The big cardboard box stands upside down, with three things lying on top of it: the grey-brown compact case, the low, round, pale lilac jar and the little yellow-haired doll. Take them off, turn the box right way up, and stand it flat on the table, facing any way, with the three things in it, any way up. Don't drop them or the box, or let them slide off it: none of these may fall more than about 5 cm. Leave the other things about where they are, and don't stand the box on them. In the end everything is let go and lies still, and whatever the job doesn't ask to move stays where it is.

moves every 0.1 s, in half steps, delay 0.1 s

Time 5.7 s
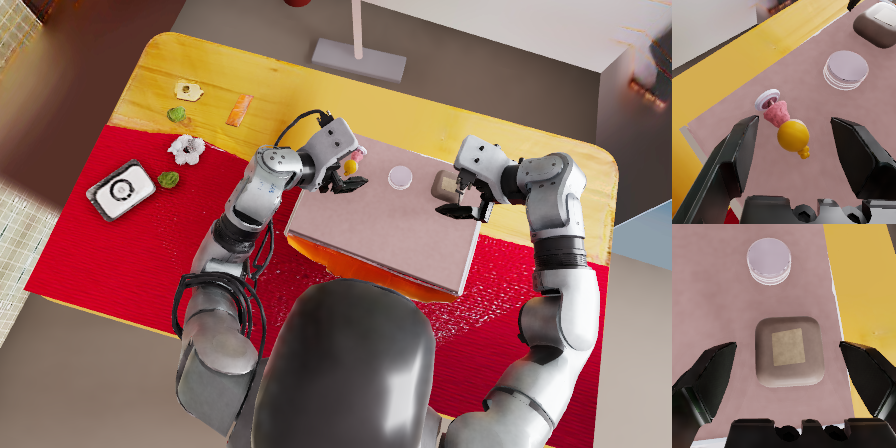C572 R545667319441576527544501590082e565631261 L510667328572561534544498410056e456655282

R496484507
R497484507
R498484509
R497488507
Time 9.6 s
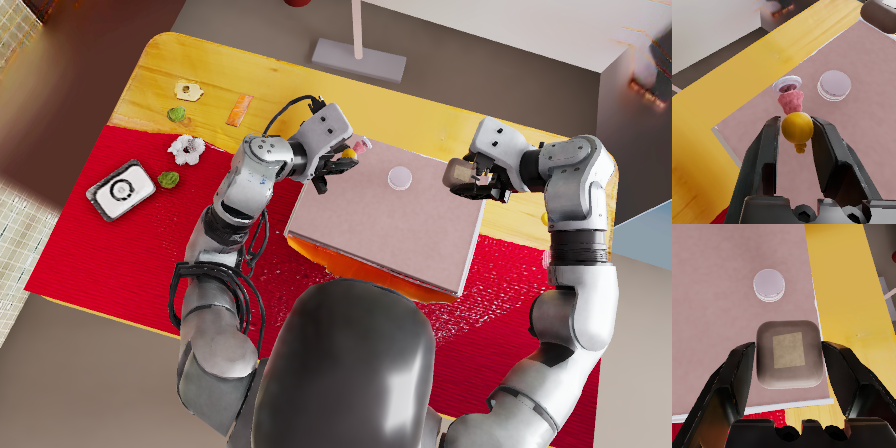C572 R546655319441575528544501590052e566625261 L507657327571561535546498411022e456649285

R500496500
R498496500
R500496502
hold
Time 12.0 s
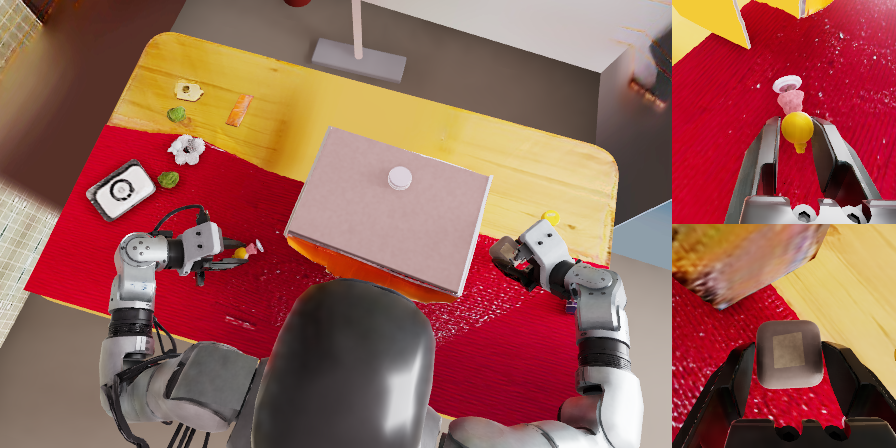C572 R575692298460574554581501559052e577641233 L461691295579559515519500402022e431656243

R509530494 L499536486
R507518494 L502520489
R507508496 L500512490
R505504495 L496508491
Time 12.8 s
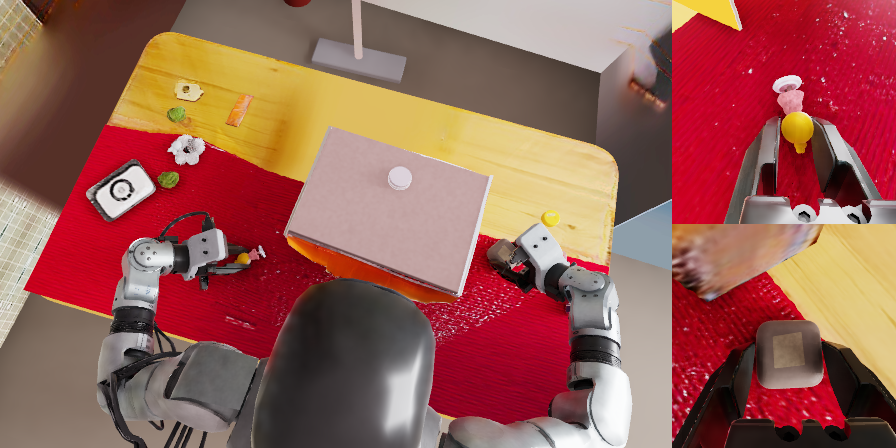C572 R575695298460574554581501558052e576643234 L461696294579560514518500402022e430655243

R503504493 L498506490
R503504493 L496504491
R506506492 L496504491
R506506492 L498504492
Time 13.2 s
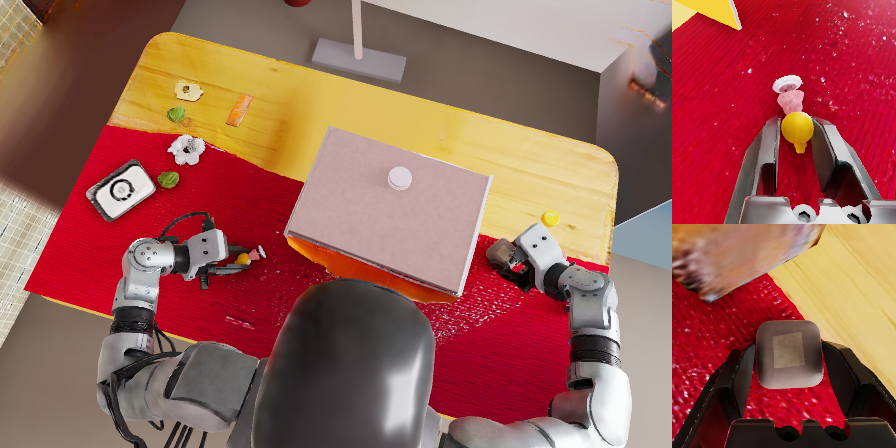C572 R575695298460574554581501559052e576643234 L461696294579560514518500402022e430655243

R506506492 L498502492
R506506492 L498502492
R506506492 L498502492
R504504493 L497502495
R504504493 L497504495
R505504495 L497502497
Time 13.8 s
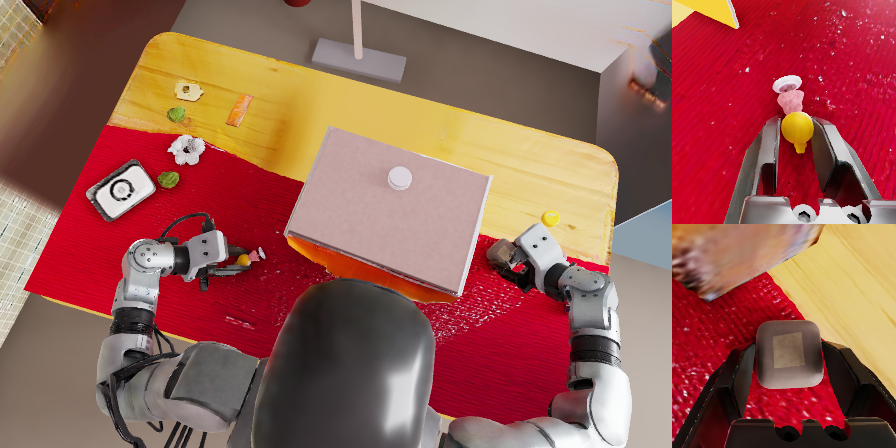C572 R575695298460574554581501559052e576643234 L461696294579560514518499402022e430655243

R505504495 L497502497
R504504493
R505504495
R503504495
R505504495
R505504495
R503504495
R503504495
R503504495498500499516 L500500500500500498540
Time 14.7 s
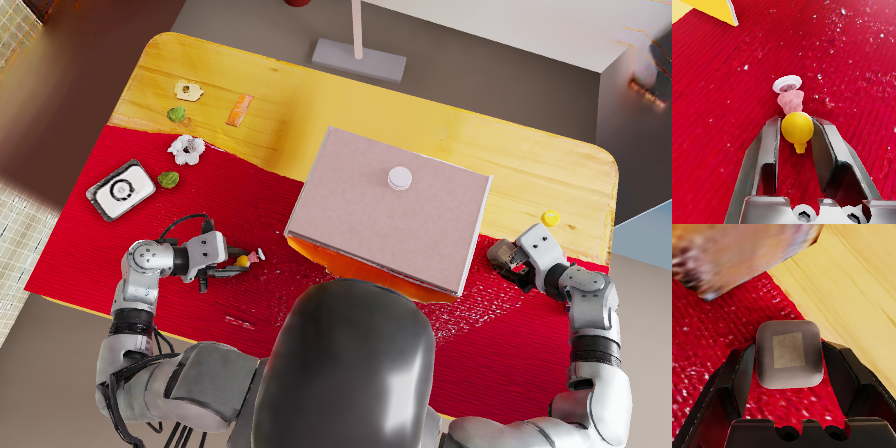C572 R575696298460574554581501559052e576643234 L460696293579560514518499402022e430655243

R503504493498500499516 L500500500500500500540
R503504493498500499514 L500500500500500500540
R503504495 L502498501500500500521
R505504495 L502498501500500500507
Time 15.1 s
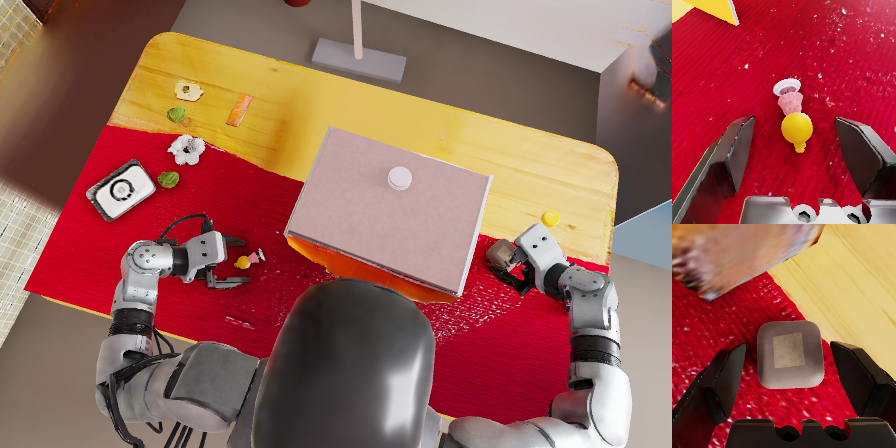C572 R575696298460574554581501559066e576643234 L460696293579560514519499402065e430655243

R505504495
R503504495
R503504495
R503504495
R503504495
R503504495
R506492490512494491500 L492462500500512502500
R509478488525490484500 L486422501501522504500
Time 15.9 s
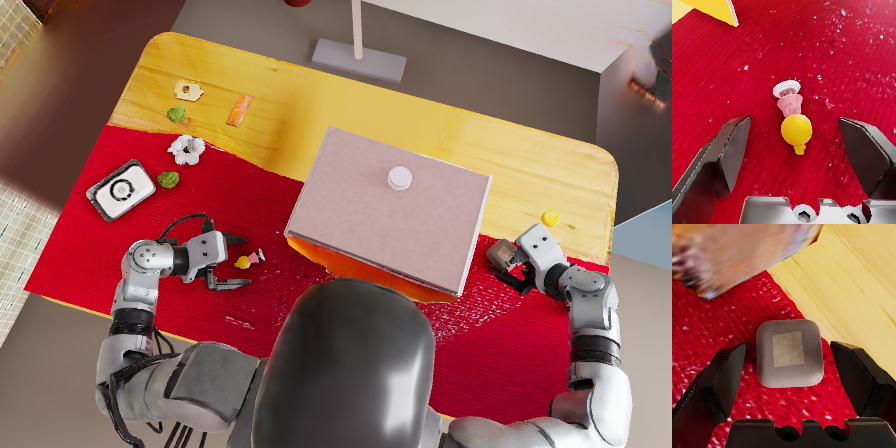C572 R576696298461574554581500559067e576643233 L460695293579560513518499402069e429654243

R507468488534484480500 L513396511499528504500
R501460498540482478500 L548392522499526502500e470432546
R499458496540480476500 L577398529499526502500e479432567
R499458494540480476500 L592408532499526502500
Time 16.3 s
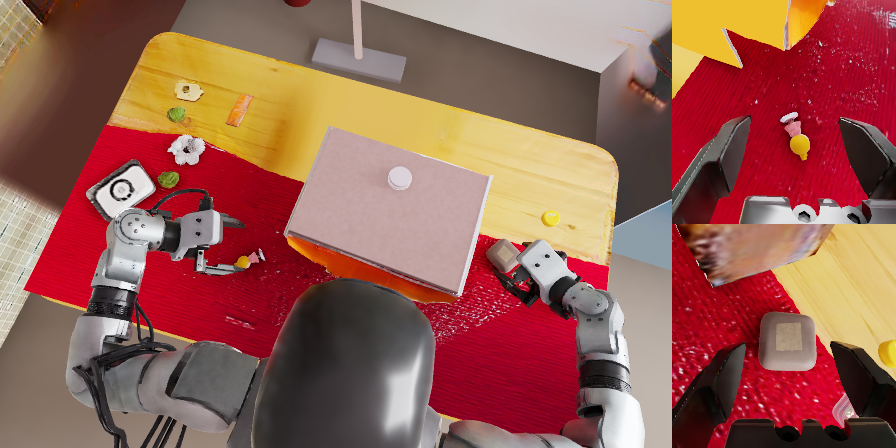C572 R577692295464568564575480563067e578641226 L463678296577564501501500400069e425645250

R495456495540482476500 L601422536497512503500
R492458494540482478500 L601436536494500508500
R488456493540482478500 L603452536492494510500
R486456491540482476500 L603464536491492512500
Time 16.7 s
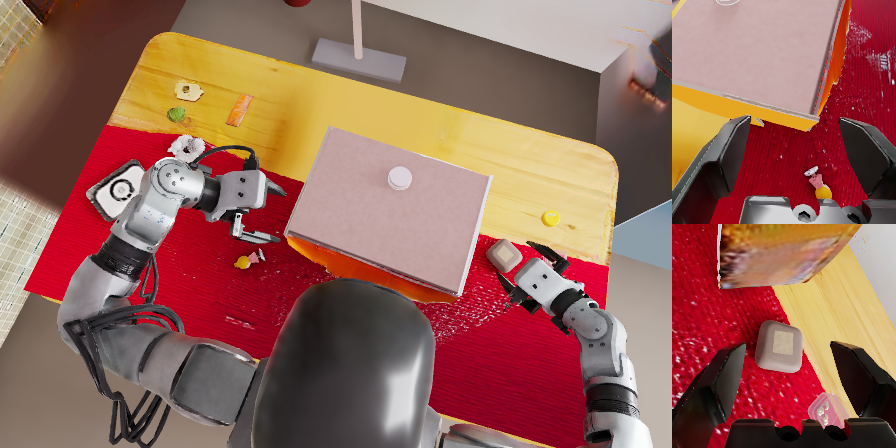C572 R576685294466557575564456563067e578640219 L482662305576565496492503400069e427636266

R481456490540482476500 L603482537489486515500
R477454489540480476500 L604496541488482517500
R475456491540480476500 L602508550490468521500
R475460489538482477500e491508478 L600514561492454520500
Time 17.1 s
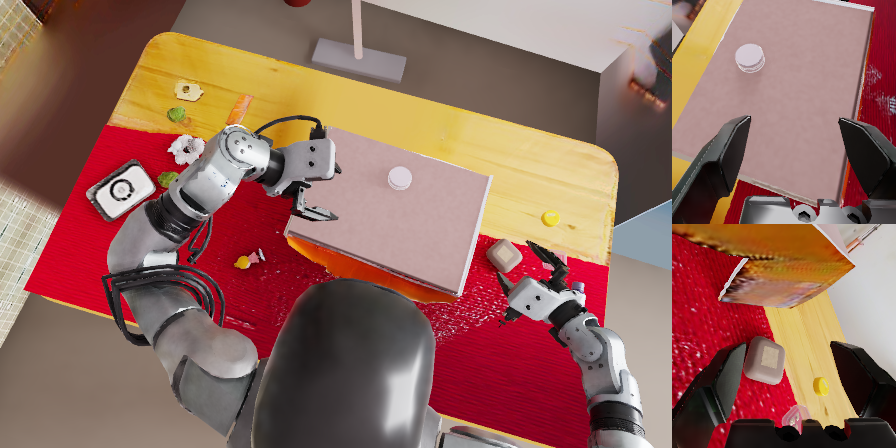C572 R573678292464543583550434556067e578639215 L504655311573568496495500400069e441635283

R476468493538482477500e490518482 L585516556496454517500
R476474493538482477500 L570510553499458515500
R479480497537482475500 L546506547503468512500
R483490498536484477500 L536500539504474509500
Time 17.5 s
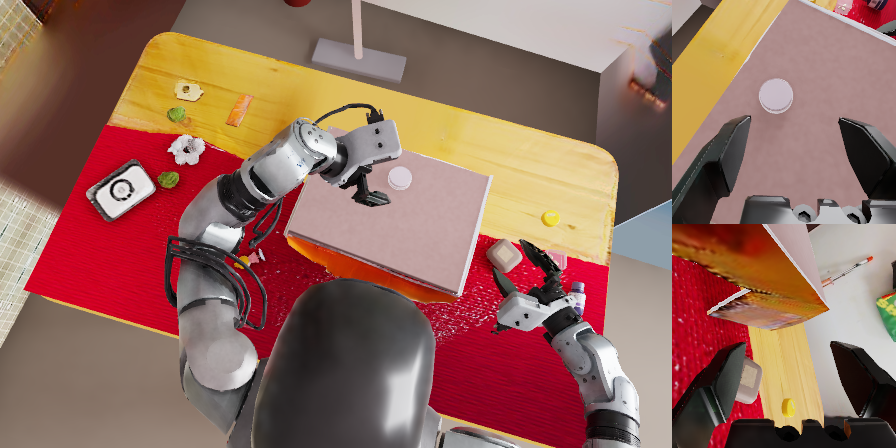C572 R568672292459528587534416543067e576641213 L520657317566574508517496402069e459635292

R484498500536484477500 L517496529505484505500
R484504502536484477500 L507490519505492503500
R484514504533482476500 L500486516506496501500
R485518506533482476500 L501486512508498500500
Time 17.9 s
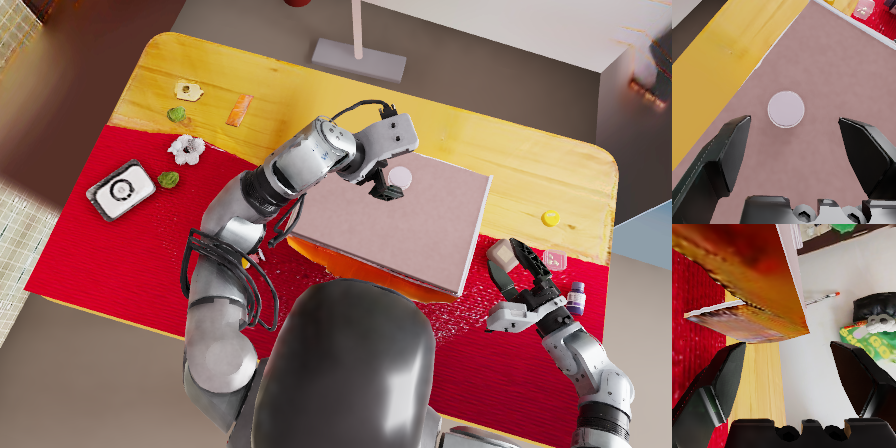C572 R565670294453512588519405523067e574646216 L523659320563577513525496403069e465635293

R487522505528486479500 L503486512508498500500
R490528502521488483500 L504486509508498500500e495482503
R492526500514492489500 L502486510506498501500e495480503
R494524499508494492500 L507486503
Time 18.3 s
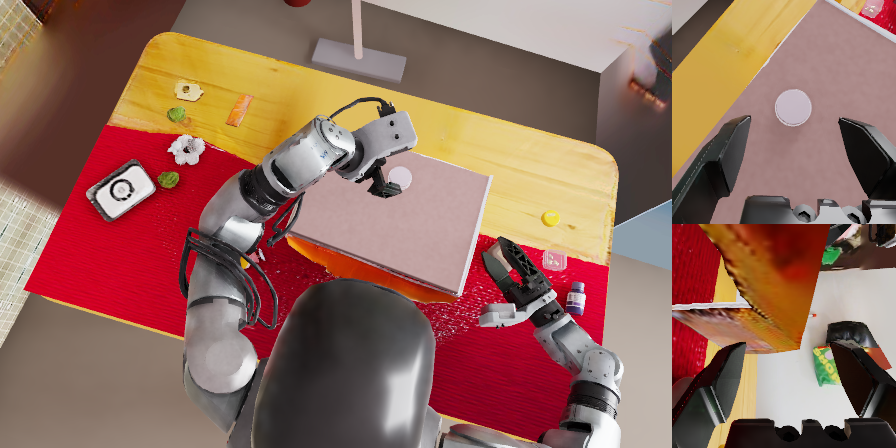C572 R562672296446502584506400506067e573649222 L522659321562577515527498404069e465634293

R497516497505498495500 L509488504
R499512496 L506486507505500497500
R499508496 L506484507505500497500
R499506496 L505484505505500497500
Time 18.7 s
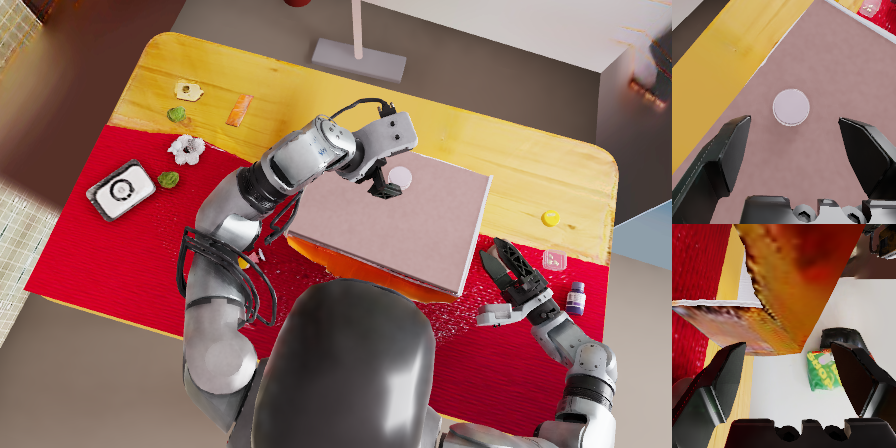C572 R562674297445500583502400502067e573650224 L523659321562577514526497403069e464633293

R499506496 L508484506506500499500
R499506494 L506484507506500499500
R499506496 L506486507
R499506496 L506486507
R499506494 L506486507
R499506496 L506486507
R499504496 L506486507
R499506494 L506486507
R499504496 L506486507
R499504496498500500460 L514504509
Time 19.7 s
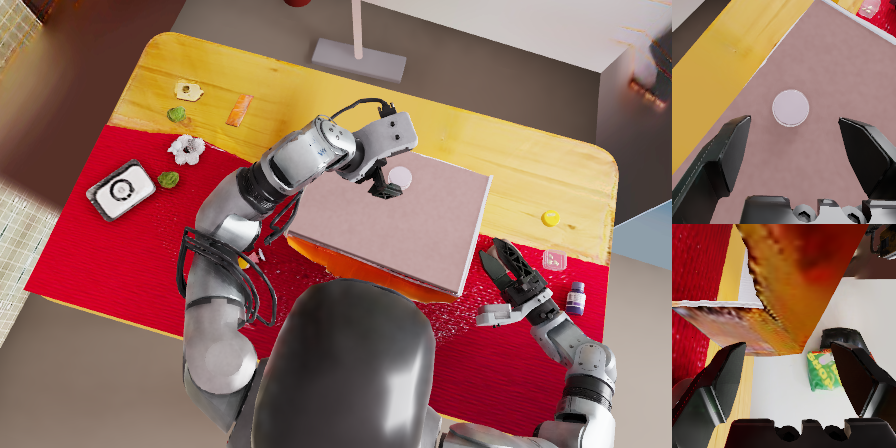C572 R562674297445500583502400502067e573650224 L523659321562577514526497403069e464634293

R499504496498500500460 L523526511
R499504496498500500460 L526536513
R501504496498500500466 L522536513
R501504496499500502478 L517524512
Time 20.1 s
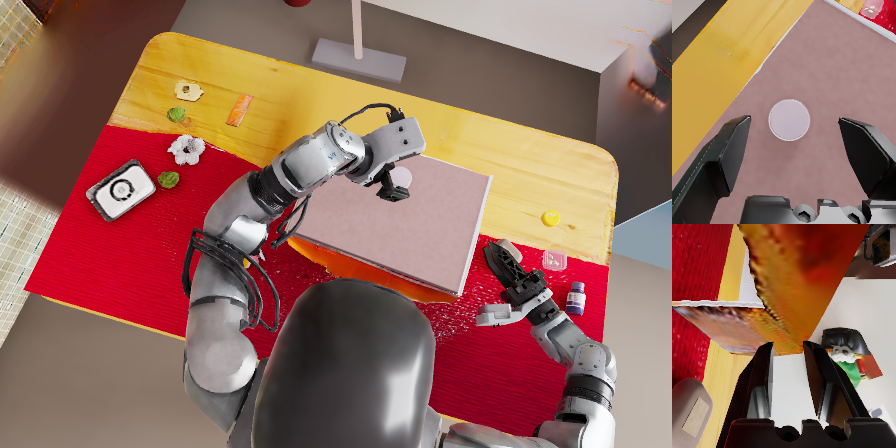C572 R562674297445501583502400502013e573650224 L527663321563577514525497403069e467636293

R501504496499500502495 L513518511
R501504494 L506508509
R499504494 L503504505
R499504496 L501500504
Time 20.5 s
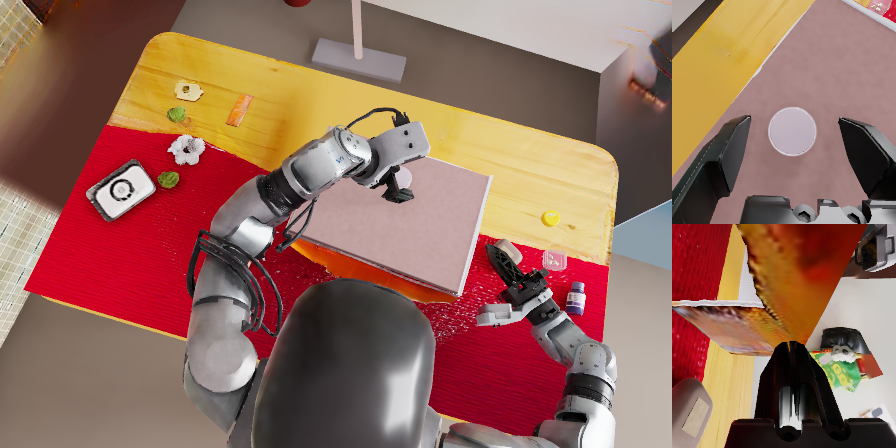C572 R562674297445500583503400502000e573650224 L529667322563577514526497403069e468638292

R499504494 L501498504
R499504494 L501496504
R499504496 L501496504
R499504496 L501496504
R501506496 L501496504
R501504496 L501496504
R501506496 L501496504
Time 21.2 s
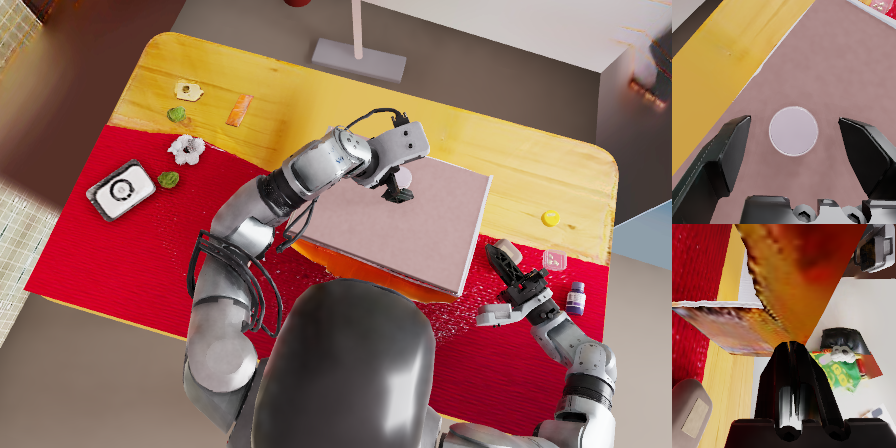C572 R562674297445500583503400502000e573650224 L529667322562577515526498403069e468638292

R499504494 L502496501
R499504494
R499504494
R499504496
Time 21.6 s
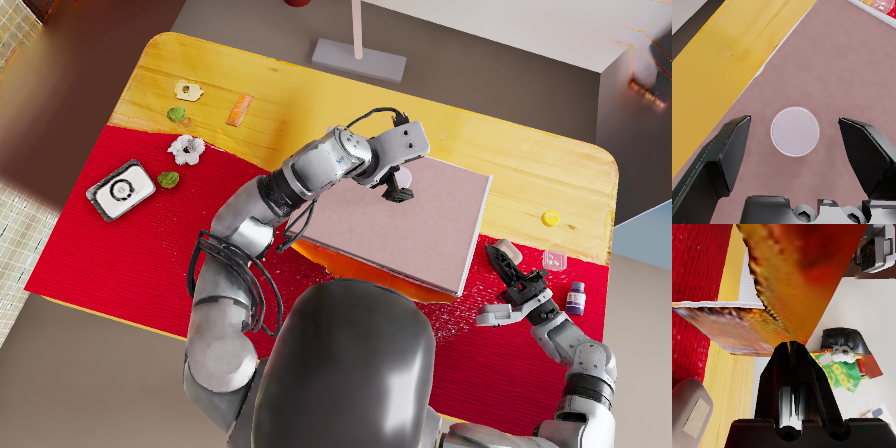C572 R561674297445500583503400502000e573650224 L529667323562577515526498403069e468638292

R501504496
R501502498
R501502498 L500502500500500500460
L498508499500500500460
L498506499500500500460
